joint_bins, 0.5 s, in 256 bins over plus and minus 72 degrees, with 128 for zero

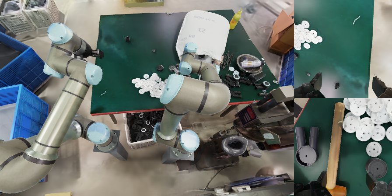R joints 76 -83 115 -122 -91 36, 500 -244 114, 0 0 -100, 75 66 0, 74. L joints 73 -126 112 -104 -83 -15, 379 318 420, 48 -2 -88, 0 100 -2, 88. Camera -200 -31 1050, 47 3 -88, 8 -100 1

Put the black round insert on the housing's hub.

137 148 116 120 128 137 216 128 128 128 128 128 128 255
